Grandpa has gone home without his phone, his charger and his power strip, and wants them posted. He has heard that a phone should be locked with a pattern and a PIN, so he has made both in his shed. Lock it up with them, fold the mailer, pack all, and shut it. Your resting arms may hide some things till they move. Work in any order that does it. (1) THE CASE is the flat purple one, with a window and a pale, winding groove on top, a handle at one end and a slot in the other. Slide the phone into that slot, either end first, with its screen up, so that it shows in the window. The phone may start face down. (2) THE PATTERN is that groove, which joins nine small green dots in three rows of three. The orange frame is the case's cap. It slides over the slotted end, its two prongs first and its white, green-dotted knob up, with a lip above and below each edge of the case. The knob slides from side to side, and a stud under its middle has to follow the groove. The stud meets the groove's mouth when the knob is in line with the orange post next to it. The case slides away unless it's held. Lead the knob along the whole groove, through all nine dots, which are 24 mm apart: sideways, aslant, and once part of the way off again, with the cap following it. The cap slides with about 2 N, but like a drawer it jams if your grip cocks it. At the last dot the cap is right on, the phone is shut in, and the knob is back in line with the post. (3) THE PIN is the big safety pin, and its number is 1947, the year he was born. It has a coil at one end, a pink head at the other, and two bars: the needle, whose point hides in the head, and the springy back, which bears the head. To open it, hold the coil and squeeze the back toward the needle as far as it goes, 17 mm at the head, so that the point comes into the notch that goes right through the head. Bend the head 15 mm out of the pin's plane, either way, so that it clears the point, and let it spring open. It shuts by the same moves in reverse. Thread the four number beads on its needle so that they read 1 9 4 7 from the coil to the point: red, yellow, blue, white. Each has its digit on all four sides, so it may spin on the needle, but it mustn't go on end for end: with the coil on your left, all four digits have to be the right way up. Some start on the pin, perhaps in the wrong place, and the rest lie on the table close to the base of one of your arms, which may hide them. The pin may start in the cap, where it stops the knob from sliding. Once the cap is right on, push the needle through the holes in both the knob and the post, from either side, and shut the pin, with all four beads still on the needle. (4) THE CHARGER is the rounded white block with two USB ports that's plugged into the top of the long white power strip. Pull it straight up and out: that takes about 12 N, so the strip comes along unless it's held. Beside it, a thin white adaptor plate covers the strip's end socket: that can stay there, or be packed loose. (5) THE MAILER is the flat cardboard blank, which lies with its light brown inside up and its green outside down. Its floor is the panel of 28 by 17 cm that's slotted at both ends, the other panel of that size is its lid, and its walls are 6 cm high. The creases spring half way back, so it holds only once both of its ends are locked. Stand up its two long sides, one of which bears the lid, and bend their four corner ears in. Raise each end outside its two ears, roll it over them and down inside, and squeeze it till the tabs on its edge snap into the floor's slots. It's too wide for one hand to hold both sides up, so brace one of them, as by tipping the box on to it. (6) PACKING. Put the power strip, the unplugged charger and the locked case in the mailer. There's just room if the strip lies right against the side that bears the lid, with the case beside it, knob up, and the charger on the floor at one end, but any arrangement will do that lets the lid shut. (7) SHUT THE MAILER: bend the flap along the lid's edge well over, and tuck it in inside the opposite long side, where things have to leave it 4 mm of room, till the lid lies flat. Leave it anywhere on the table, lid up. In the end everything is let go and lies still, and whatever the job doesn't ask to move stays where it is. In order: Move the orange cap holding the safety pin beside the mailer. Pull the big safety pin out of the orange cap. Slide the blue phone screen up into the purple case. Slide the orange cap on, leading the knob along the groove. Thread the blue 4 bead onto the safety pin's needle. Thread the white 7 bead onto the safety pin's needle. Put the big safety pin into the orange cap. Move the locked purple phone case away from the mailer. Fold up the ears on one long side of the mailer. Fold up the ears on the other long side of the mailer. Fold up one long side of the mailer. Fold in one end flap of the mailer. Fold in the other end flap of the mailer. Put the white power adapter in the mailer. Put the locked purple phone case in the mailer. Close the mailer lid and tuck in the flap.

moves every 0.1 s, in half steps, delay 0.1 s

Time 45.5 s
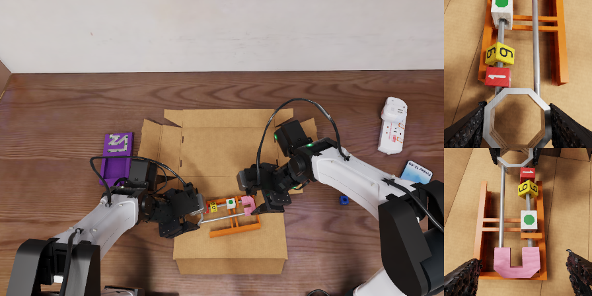C561 R517686315436576489479497598073 L486696306562578510520496402052

R504538485491506494500
R507534485491506494500
R507532485494506495500
R505532486494506495500
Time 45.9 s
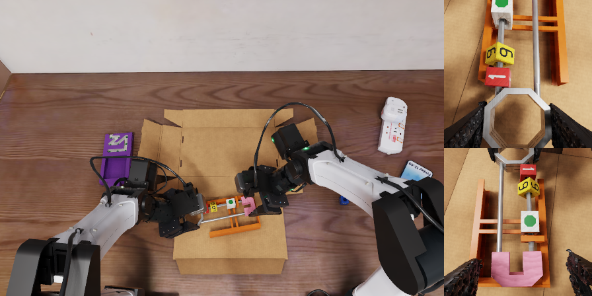C561 R517689315436576489479497598073 L486696306562578510520496402052

R505534484492504493500
R505534484492504493500
R508530487492506493500
R511524487494506495500
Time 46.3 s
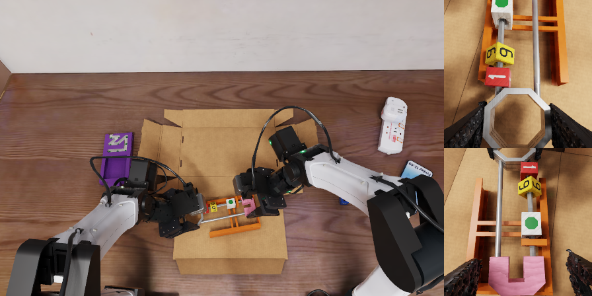C561 R516691314436576488479497598073 L486696306562578510520496402052

R511522487494506495500
R511520487494506495500
R512520489494504495500
R512520489494504495500
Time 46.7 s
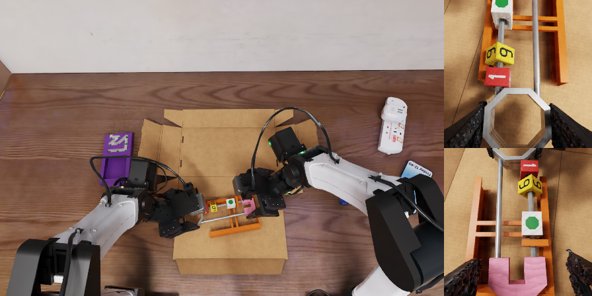C561 R516692314436576488480498598073 L486696306562578510520496402052

R512518489494504495500
R512516489494504495500
R510516490495504494500
R510516490496504495500
R510516490495504494500
R512516489494504495500
R512516489494504495500
R510516490495504494500
R510516490496504495500
R510516490495504496500
R512516489494504495500
R512516489494504495500
R510516490494504495500
R510516490495504496500
R510516490496504495500
R510514490496504495500
R510514490495504496500
R510514490496504495500
R510514490496504495500
R515520487495504496500
R517526485495504496500
R518528484495504496500
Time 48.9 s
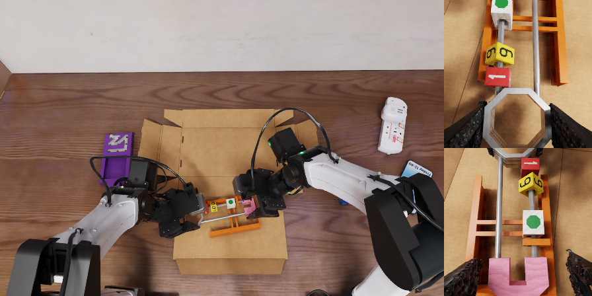C561 R516693314436576488480498598072 L486696306562578510520496402052

R518524487495504496500
R516520488495504496500
R511512495496504498500
R506506498496504498500
